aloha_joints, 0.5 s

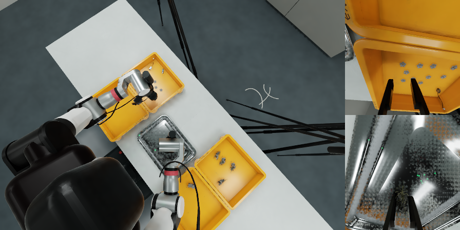R joints -46 -9 37 -77 -24 86 22, 282 -5 21, 4 -8 -100, -86 -50 0, 22. L joints -38 32 0 -84 29 88 -110, 384 306 83, -9 -2 -100, -18 98 0, 31. Camera 301 -21 1019, 12 14 -98, 78 -63 0
[-0.656, 0.551, 0.003, -1.471, 0.510, 1.539, -1.917, 0.63, -0.811, -0.162, 0.653, -1.351, -0.413, 1.504, 0.383, 0.45]

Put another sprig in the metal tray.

[-0.656, 0.551, 0.003, -1.471, 0.510, 1.539, -1.917, 0.64, -0.811, -0.160, 0.652, -1.349, -0.410, 1.504, 0.381, 0.69]
